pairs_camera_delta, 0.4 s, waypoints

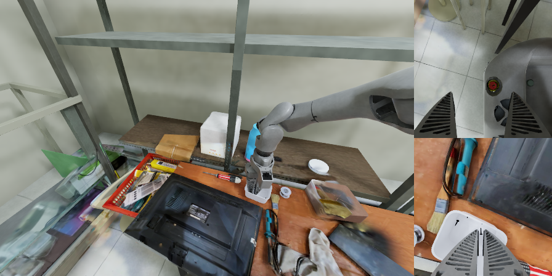R 207 243 750, 0 80 60, -100 -1 2, 10. L -249 648 589, 0 71 70, 100 0 0, 119. Base. Camera 657, 0 -81 -59

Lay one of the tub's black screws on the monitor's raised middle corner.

R: position x=+1 y=+1 z=-1 rotation rx=-0.1 ry=+0.0 rz=-0.1 grip=-10 | L: position x=+0 y=+0 z=+0 | base forward=+0 left=+0 turn_left=+0.0
